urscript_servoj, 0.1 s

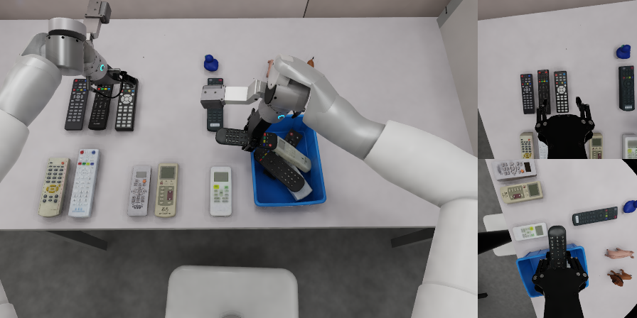R joints 84 28 -90 -82 29 55 59, 481 -65 127, 3 25 -97, 99 -14 -1, 42. L joints -91 34 104 -48 -127 55 30, 647 260 114, 34 0 -94, -2 -100 -1, 71. Camera 148 -5 849, 36 -5 -93, -4 -100 3
servoj([1.4664, 0.4911, -1.5747, -1.4346, 0.5073, 0.9656, 1.0362]) # right
rq_move(106) # right
servoj([-1.5819, 0.5936, 1.8154, -0.8452, -2.2208, 0.9686, 0.5301]) # left
rq_move(4) # left

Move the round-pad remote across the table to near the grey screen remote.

servoj([1.4658, 0.2593, -1.5968, -1.2126, 0.4881, 0.9037, 1.0542]) # right
rq_move(255) # right
rq_move(0) # left
